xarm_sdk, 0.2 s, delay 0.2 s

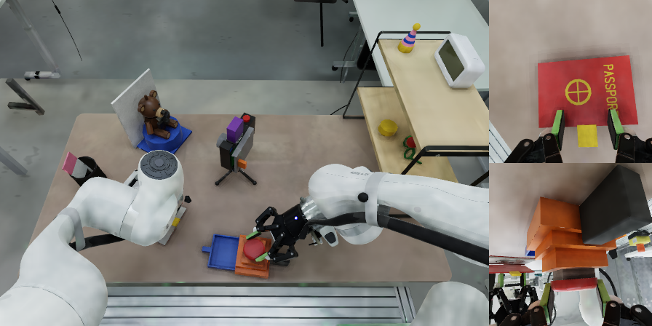R 236 -39 89, -31 76 -57, -93 -37 0, 55. L 333 209 52, 8 17 -98, 90 -43 0, 55. Camera -2 3 879, 53 -2 -85, 0 -100 2
right.set_servo_cartesian([236.1, -38.9, 89.0, 180.0, 55.2, -68.2])
right.set_gripper_position(543)
left.set_servo_cartesian([332.7, 208.9, 52.2, 179.9, -10.7, 64.8])
left.set_gripper_position(543)

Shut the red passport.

right.set_servo_cartesian([236.2, -38.9, 89.1, 180.0, 55.1, -68.2])
right.set_gripper_position(154)
left.set_servo_cartesian([330.0, 203.0, 33.5, 179.9, -13.5, 65.2])
left.set_gripper_position(545)
